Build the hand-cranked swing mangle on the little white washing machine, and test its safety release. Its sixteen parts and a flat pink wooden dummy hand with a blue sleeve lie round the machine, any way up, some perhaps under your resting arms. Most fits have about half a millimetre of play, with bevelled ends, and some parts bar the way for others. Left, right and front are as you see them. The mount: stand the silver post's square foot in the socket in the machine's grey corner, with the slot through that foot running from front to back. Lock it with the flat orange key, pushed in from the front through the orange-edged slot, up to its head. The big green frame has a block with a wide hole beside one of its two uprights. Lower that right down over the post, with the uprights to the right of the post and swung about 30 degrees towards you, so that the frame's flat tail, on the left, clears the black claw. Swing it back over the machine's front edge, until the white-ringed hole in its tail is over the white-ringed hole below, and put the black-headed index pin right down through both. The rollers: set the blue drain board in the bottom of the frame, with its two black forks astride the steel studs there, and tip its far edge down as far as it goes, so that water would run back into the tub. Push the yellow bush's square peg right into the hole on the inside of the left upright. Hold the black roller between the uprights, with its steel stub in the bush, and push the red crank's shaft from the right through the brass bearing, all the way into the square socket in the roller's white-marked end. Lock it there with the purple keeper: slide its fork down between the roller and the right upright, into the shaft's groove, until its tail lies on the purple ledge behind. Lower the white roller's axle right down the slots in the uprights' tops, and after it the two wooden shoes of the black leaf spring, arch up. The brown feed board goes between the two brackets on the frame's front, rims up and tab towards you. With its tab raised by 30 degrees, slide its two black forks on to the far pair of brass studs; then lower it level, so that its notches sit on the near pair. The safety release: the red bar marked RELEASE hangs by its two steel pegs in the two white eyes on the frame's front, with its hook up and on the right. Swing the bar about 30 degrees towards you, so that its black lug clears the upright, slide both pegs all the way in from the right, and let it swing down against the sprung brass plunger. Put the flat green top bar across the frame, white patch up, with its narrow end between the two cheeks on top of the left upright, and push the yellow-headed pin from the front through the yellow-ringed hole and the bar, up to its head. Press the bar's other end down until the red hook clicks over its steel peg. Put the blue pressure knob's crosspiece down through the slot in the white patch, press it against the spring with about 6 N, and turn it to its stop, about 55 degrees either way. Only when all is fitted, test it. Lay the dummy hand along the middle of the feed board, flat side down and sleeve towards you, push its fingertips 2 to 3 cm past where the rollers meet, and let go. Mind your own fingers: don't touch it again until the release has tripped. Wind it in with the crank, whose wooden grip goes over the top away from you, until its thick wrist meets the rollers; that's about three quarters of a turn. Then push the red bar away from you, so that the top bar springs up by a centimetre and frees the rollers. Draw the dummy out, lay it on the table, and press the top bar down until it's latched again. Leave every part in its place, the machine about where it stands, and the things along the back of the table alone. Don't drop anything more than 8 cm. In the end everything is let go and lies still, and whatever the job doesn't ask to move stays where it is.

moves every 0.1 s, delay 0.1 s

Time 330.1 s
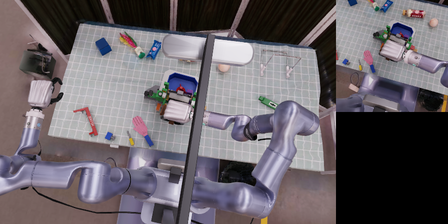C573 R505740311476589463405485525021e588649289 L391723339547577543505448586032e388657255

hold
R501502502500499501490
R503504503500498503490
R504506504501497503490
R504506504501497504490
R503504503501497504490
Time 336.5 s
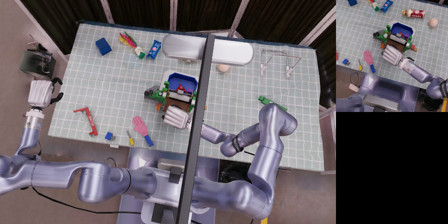C573 R508757320489599509403488521029e588674294 L391723339547577543505448586032e388657255

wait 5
R498500492 L496515497497497498490
R495500484 L493529495494494497490
R494500479 L492535493492492496500
R505500482 L493534494492492496500
R515501484 L492535494492492496500
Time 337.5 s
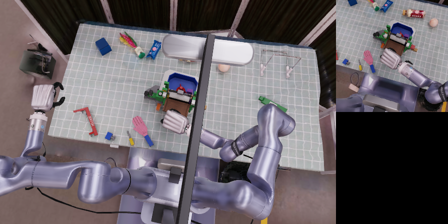C573 R507757314489599509403487520029e588676294 L389734338547578541496455589029e387661255

R520501486 L493534494492492496500
R527498492500502501500 L493532494493493496500
R534495497500504502500 L493531495493494496500e499515495
R538495500501505502500 L493532495493493497500e499515495
R527496499501504502500 L495522496495495498500
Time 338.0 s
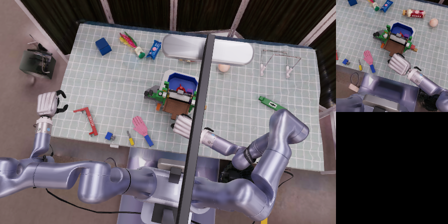C573 R519756309487599508404485524029e597675288 L385750335547580537482468593029e387668254

R528496500501505503500 L495522496495495497500
R532493500500506504500 L493526496495494497500
R539493501500508504500 L494532494493493496500
R527494501501506503500 L496523496495495497500
R528494501501506503500 L495522496495495498500
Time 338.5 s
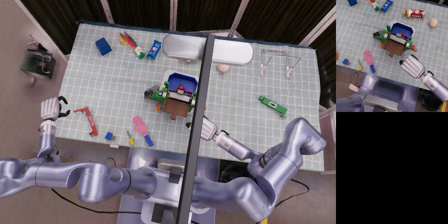C573 R534753309481598510408479534029e607672280 L382763332548581534470478593029e387674255

R531492500500507505500 L493527496494494498500
R538492501501508504500 L494531495493493496500
R527494501501506502500 L496522496495495497500
R527494501500506503500 L498510498
R531492500500507505500 L499502500
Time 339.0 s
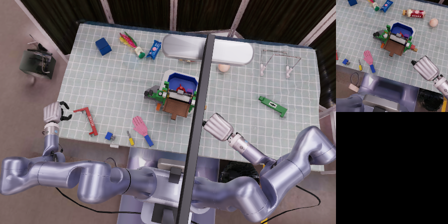C573 R550749309473596512415471545029e613670272 L380775330549582532461488591029e387680256

R538492501501509504500
R527494500501506503500
R527493500501506503500
R532491500500507505500
R538491500500509505500
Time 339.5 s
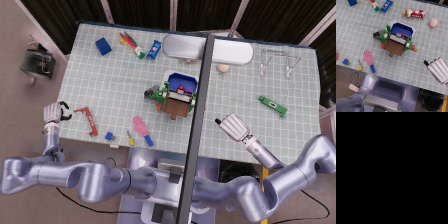C573 R564746309468593516424465554030e616668266 L380775330548582532461488591028e387680256

R527494500501506503500e507497484
R526494500501506503500e506498485
R531492500500508505500
R537490500500509505500
R527494500501506503500
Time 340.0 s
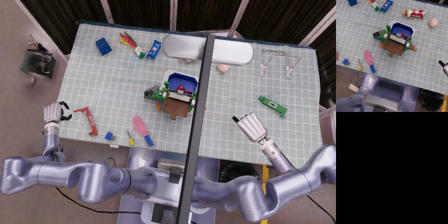C573 R579742309462590520435458564030e619667258 L380775330549582531461488591028e387680256

R527494500501507503500
R531492500500508505500
R537490500500509505500
R526493500501507503500
R526493500501507503500
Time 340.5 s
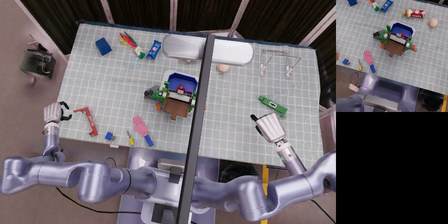C573 R595739309457587525448453572030e621666253 L380775330549582531461488591028e387680256

R531492500500508505500
R538490500500510505500
R526493500501507503500
R526493500501507503500
R530492500500508506500
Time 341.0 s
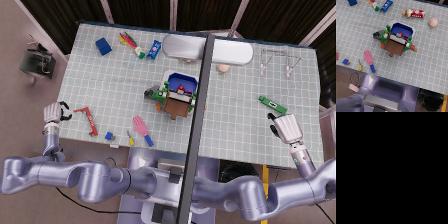C573 R609735309454583532463450578030e622666249 L380775330548582531461488591028e387680256

R537490500500510505500
R527492500501507503500
R523494499501506503500
R522494499500507504500
R522494500500507503500
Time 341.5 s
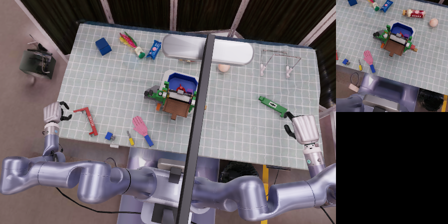C573 R623731309451578538479447582030e622666246 L380775330548582531461488591028e387680256

R518495500500505503500
R515496500500504502500
R512497500500504502500
R509497500500503501500
R507497500500504502500
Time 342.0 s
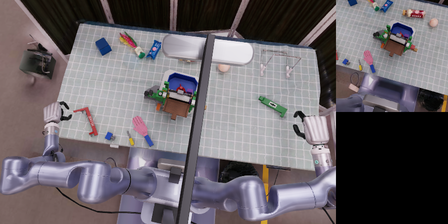C573 R630729309450575542489446583030e623665244 L380775330548582531461488591028e387680256

R506495501500506504500
R505495501500506504500
R504494502500506504500
R503495502500505503500
R502497501500502502500
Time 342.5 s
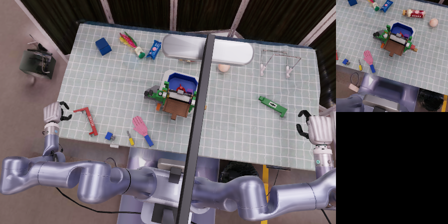C573 R633727309450572547500446584030e622663243 L380775330548582531461488591028e387680256

hold
hold
hold
hold
L504507503
L507512505
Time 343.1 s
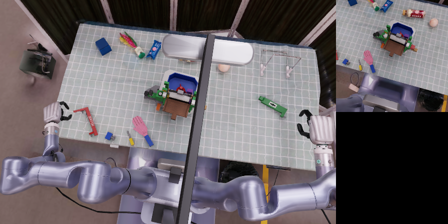C573 R633726309449572548502446584030e622662243 L379776331548582531461488591028e388681257

L509511505
L506508504
L505507504
L506507504
L505505504
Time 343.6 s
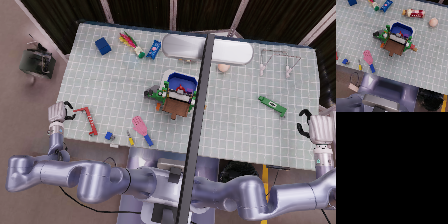C573 R633726309449572548502446584030e622662243 L383781332548582531461488591028e388685258

L504505503
L504505503
L504505503
L503502503
L501500502
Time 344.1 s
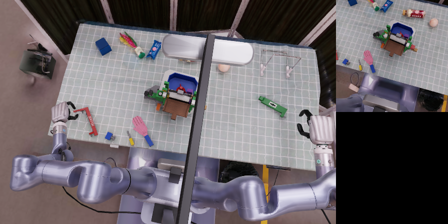C573 R633726309449572548502446584030e622662243 L384783333548582531461488591028e389688259

L501499501500500500475
L501500501500500500475
hold
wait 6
L500483500
L500467500
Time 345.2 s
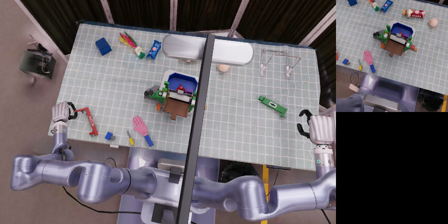C573 R633726309449572548502446584030e622662243 L386782333549582530461489592007e389685259

L503459501501506503499
L510460500502513505499
L520465499503518505499
L525471498503519506499
L531475497502519506499
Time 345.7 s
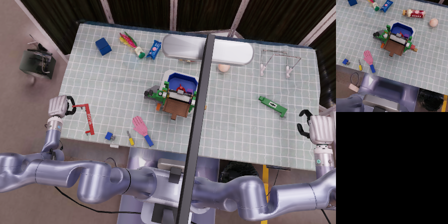C573 R633726309449572548502446584030e622662243 L391764334549583524480484597007e387671258

L533475498502519506499
L534475499503520506499
L535476498503520506499e502481499
L534480498503518506499e503483499
L532482498502517505499
